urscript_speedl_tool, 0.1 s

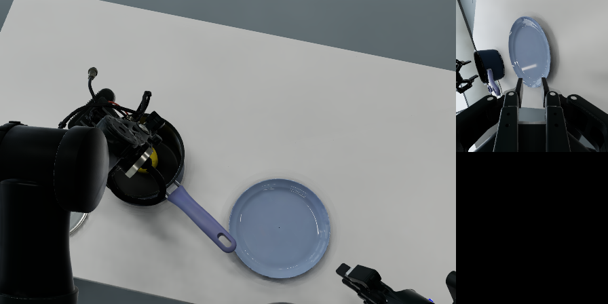R 206 1069 156, -55 63 55, 44 78 -44, 28. L -174 1063 390, -9 94 33, 71 -17 69, 74. Camera 1182, 0 94 34, 100 0 0

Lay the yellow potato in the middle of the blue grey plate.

speedl(in_tool([0.000, 0.000, 0.000, 0.00, 0.00, 0.00]), a=5) # right
rq_move(173) # right
speedl(in_tool([0.002, -0.003, 0.095, -0.01, 0.02, -0.02]), a=5) # left
rq_move(43) # left
